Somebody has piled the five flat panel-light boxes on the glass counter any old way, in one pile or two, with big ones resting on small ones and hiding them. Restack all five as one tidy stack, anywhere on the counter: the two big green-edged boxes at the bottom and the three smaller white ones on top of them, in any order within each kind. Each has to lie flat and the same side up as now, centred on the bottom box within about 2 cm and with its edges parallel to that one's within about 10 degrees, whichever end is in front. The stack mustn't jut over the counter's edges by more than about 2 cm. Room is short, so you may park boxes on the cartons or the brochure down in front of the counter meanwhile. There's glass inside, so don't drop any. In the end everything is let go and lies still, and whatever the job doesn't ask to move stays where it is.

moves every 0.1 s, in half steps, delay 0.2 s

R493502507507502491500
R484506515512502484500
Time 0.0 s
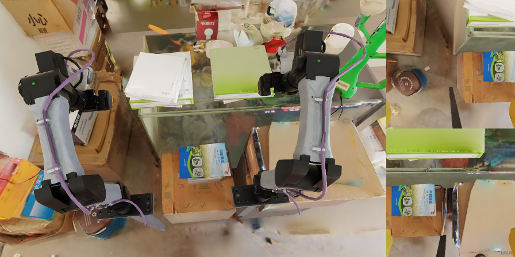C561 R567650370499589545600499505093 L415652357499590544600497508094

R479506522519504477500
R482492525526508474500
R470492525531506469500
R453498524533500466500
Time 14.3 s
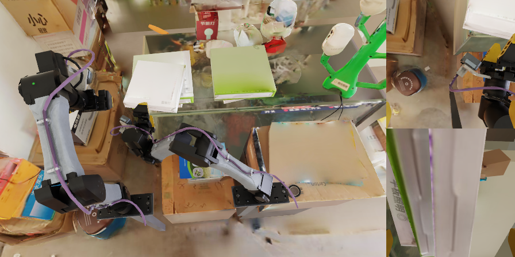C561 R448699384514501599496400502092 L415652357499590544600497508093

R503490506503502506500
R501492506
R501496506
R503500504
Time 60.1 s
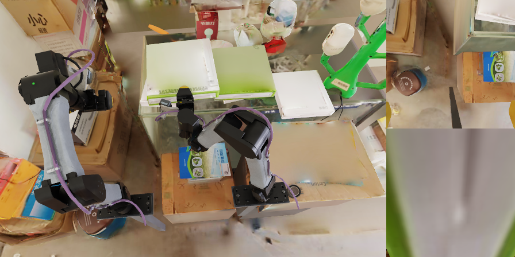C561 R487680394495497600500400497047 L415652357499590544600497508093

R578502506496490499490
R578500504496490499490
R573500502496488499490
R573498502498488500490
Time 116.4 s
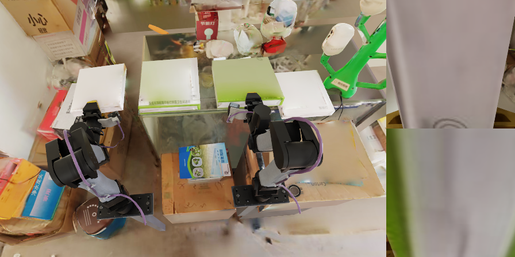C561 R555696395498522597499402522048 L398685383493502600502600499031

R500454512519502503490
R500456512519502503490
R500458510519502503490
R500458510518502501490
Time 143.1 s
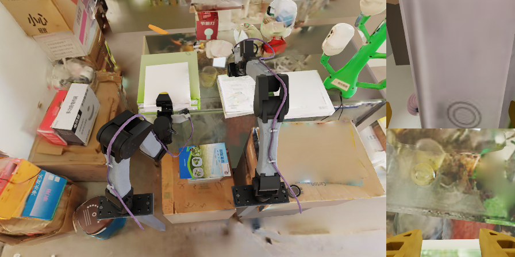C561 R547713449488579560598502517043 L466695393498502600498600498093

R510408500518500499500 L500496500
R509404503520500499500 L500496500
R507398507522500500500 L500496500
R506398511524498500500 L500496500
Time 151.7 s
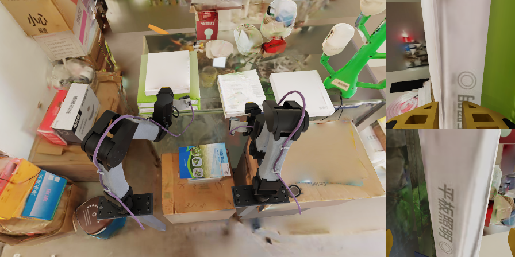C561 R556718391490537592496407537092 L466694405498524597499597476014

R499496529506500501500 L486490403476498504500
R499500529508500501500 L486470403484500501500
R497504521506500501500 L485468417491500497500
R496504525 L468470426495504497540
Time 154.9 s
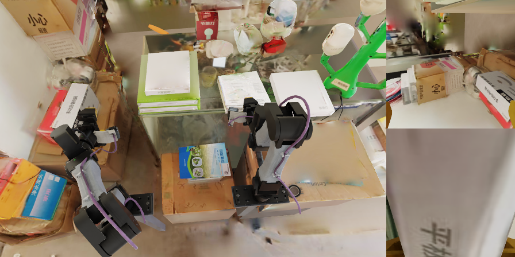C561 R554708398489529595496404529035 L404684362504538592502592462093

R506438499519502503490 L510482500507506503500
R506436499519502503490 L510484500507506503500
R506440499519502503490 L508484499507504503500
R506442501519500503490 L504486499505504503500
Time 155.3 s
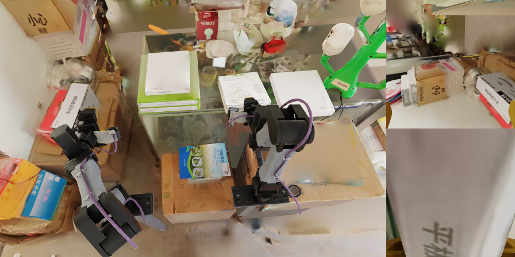C561 R554707397489530595496404529034 L405684362505538592502592462093

R507444503521500503490 L502492500
R507444503521500503490
R507444503521502503490
R507444503521502503490
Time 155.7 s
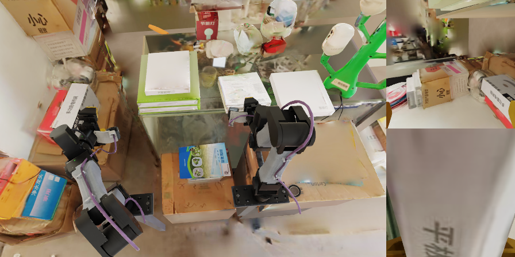C561 R554707397489530595496405530034 L406682362507536593499593464093

R507446505521502503490
R505450507519500503490
R502458510516500501490
R498460511516498499490
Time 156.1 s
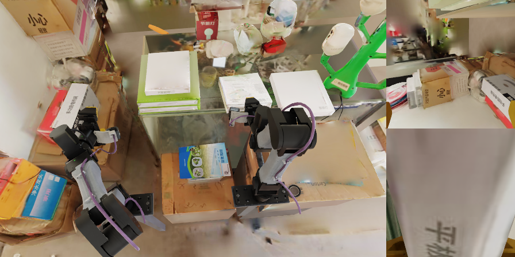C561 R555705396490529595497404528034 L406682362507535593499593464093

R493462509516496497490
R493466509514496498490
R493468509514496498490
R493472509512496498490
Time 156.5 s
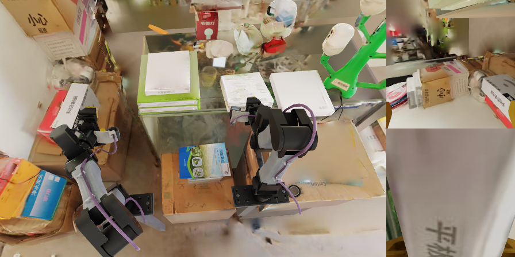C561 R556704396491527596499404527033 L406682362507535593499593464093

R495476509512498498490
R497478509510498498490
R499480508510500498490
R501480508510500498490
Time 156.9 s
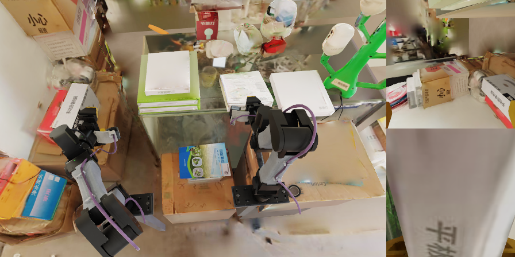C561 R555703396490526596499403526033 L406682362507535593499593464093

R501482508508500499490
R501482508508500499490
R499484508508500499490
R499482506508500499490
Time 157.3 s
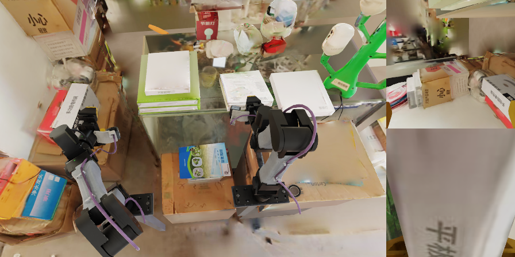C561 R555702397490525596499403525033 L406682362507536593499593464093

R501482508508500499490
R501484506508500499490
R501486506506500499490
R501488504506500499490
R500488502
R500490502
R500490502
R500490502
R500490502
R500490502
R500490502
R500490502
R500490502
R500490502
R505468503512504502490
R509446503521508503490
R485420505529512501490
R460394504535516503490
R436392504535516503490
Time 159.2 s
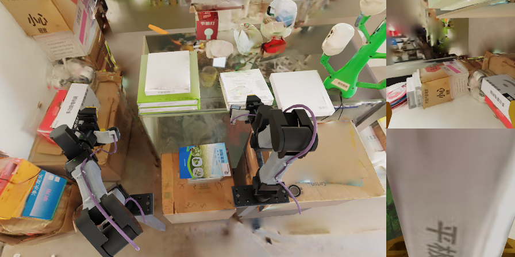C561 R555700397490523597498403523033 L406682362507536593499593464093

R430402503531514505490
R448424506525516506490
R452428506519520507490
R446420505517520507490
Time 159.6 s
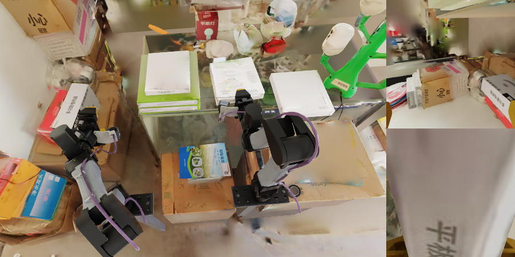C561 R543690398489512599495401511034 L406682362507536593499593464093

R434424507515520508490
R430436505513516508490
R440458504509516507490
R446488503500518502490
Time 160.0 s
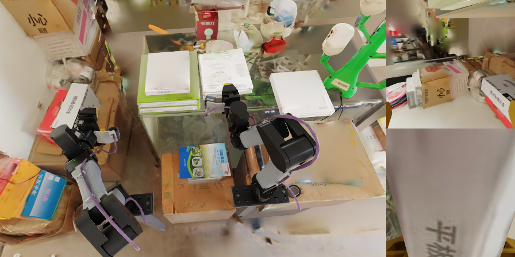C561 R527679398489502599497400502034 L406682362507536593499593464093

R442512505496518499490
R436528508491516497490
R430532507491512495490
R428528505491512495490
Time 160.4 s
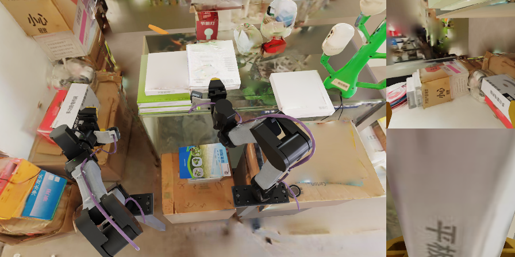C561 R514672398491496600500400496034 L406682362507536593499593464093

R428524505493512495490
R426524506493512493490
R424532504491510491490
R426538504488510490490
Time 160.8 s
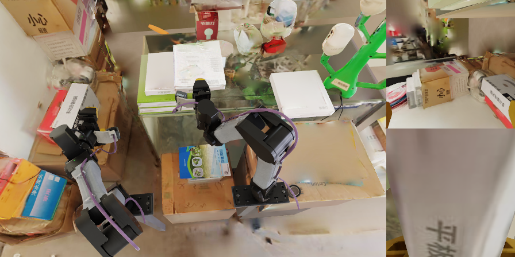C561 R500672399492495600502400495034 L406682362507536593499593464093

R424542504488510488490
R422546504488510486490
R424548504488508486490
R450548502487508484490
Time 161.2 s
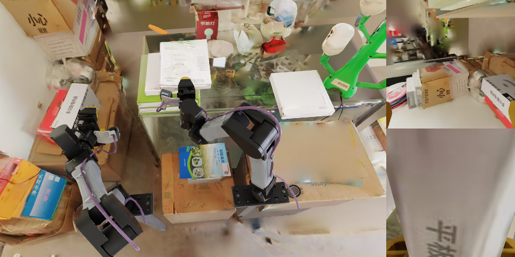C561 R486671399493493600504400493034 L406682362507536593499593464093

R460554500487506482490
R466560501487506482490
R462562504487504482490
R462562502487502482490
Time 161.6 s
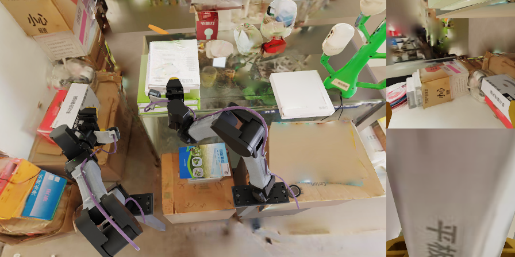C561 R477671399493493599506400493034 L406682362507536593499593464093

R465558499487500482490
R469554499489502483490
R474554500489502483490
R476554500489502483490
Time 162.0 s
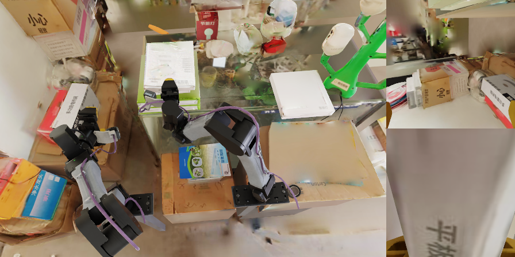C561 R473673400494493600505400493034 L406682362507536593499593464093

R478554500489502483490
R475550498489502483490
R480548499490502485490
R486546498489500483490
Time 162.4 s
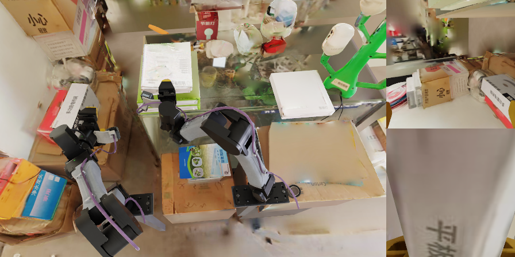C561 R469674400494493600505400493034 L406682362507536593499593464093

R489546498489502483490
R492548499489502483490
R492548499489502483490
R492548499489502483490
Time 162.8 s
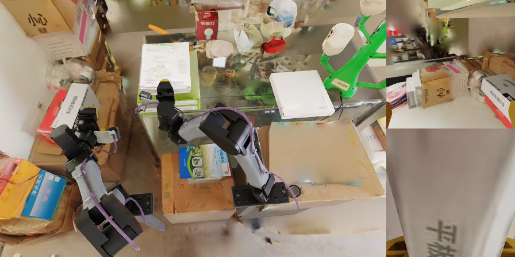C561 R468674400494493600506400493034 L406682362507536593499593464093

R492544499489500483490
R494536499490500485490
R498520500494500491490
R500508500
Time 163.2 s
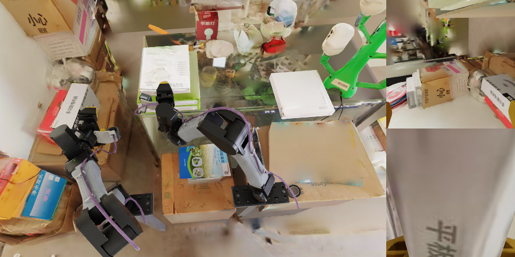C561 R467678400494496600501400496034 L406682362507536593499593464093

hold
hold
hold
R502510498498502502490
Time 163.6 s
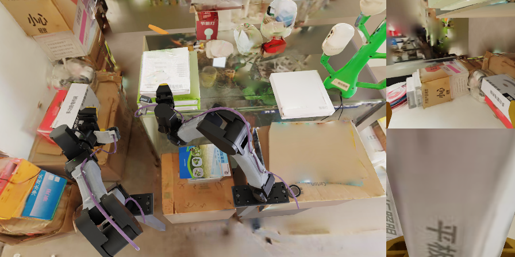C561 R467680400494498600498400498034 L406682362507536593499593464093

R503524495496502503490
R501522496
R501530494494500503490
R503530493494502503490
R505530493494502503490
R507528493494502503490
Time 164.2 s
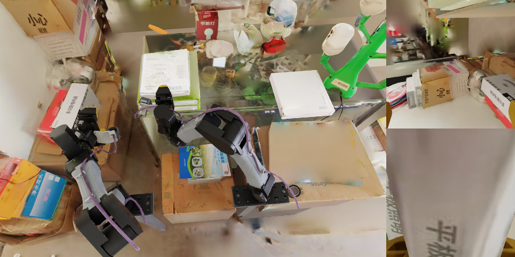C561 R466683399493499600497400499034 L406682362507536593499593464093

R507520495496502503526
R510512496496502501526
R510508496496502501540
R510510496496502499523
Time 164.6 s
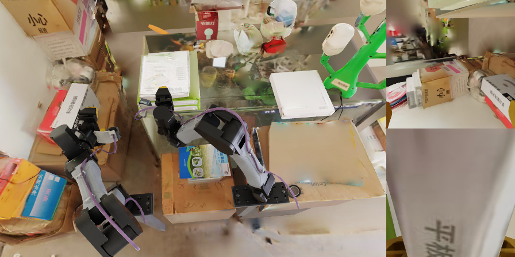C561 R466684399493500600498400500047 L406682362507536593499593464093

R510512496493502495526
R511516494491502491515
R513522494490502489506
R513528494488502488500
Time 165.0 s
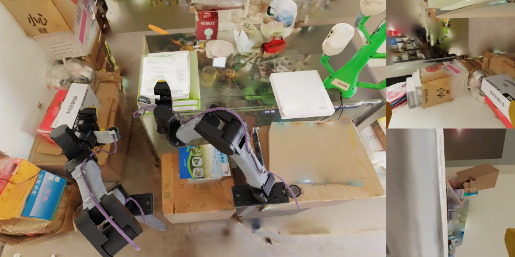C561 R465681399493496600503400496086 L406682362507536593499593464093

R515530494488502486500
R513532494488502486500
R513530494488502486500
R513530494488502486500
R513530494488502486500
R513530494490502487500
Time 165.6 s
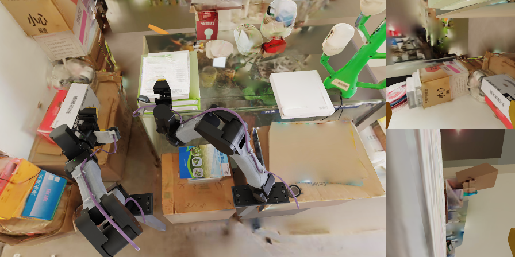C561 R465680399493496600504400496092 L406682362507536593499593464093

R511530494490502487500
R508530497492502489500
R504530499492500489500
R500528500494500491500
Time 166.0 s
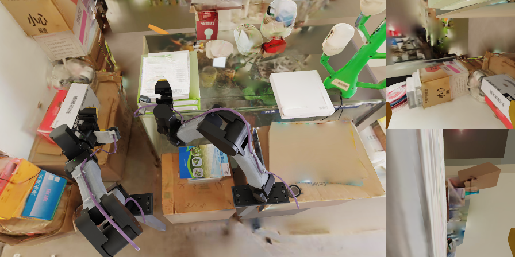C561 R466680399494498600503400498092 L406682362507536593499593464093

R500522500497498492500
R498514500
R498512500
R496510501
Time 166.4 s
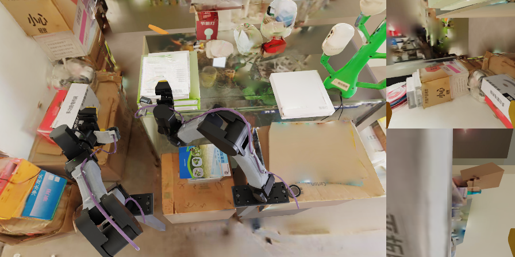C561 R467682398494501600499400500092 L406682362507536593499593464093

R496510501
R496508501
R496508501
R498508500
R498508502
R498508502
R498508500
R498508502
R498506500
hold
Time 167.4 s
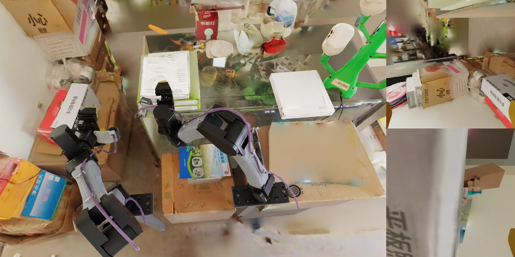C561 R467683398495501600498400501092 L406682362507536593499593464093

R500496500
R500496500
hold
hold
